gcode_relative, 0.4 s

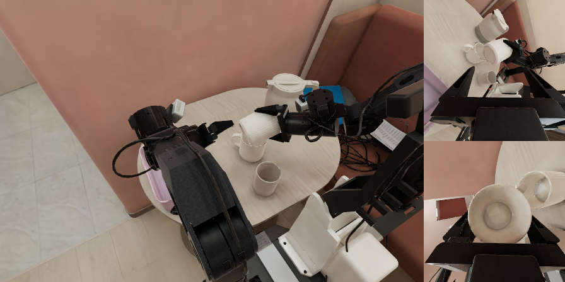R 320 10 189, 77 49 -41, -32 -26 -91, 90. L 307 179 251, 26 -91 -32, -45 -41 79, 101. Camera -39 373 682, 58 -29 -76, -46 -89 -1

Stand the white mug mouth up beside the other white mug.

T1 G91 G1 X-31.1 Y-46.8 Z1.7 A-23.5 B-4.3 C7.6 S49.4
T2 G91 G1 X-57.9 Y5.4 Z-1.4 A4.4 B-24.7 C-4.1 S101.0
